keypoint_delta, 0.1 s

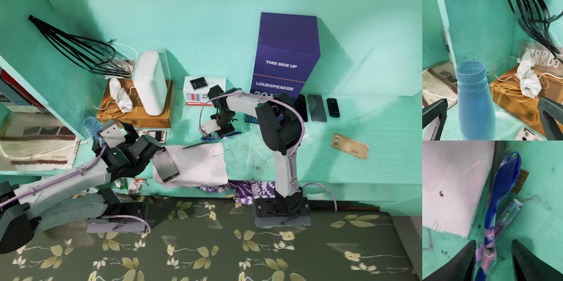R 44 841 481, -15 99 -4, -47 -4 88, 35. L -340 647 377, -65 9 75, 75 0 66, 89. Camera 875, 1 88 47, 100 -1 0

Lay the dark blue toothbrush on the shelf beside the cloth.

R502508498508501497504501505 L500500500503500502496500496
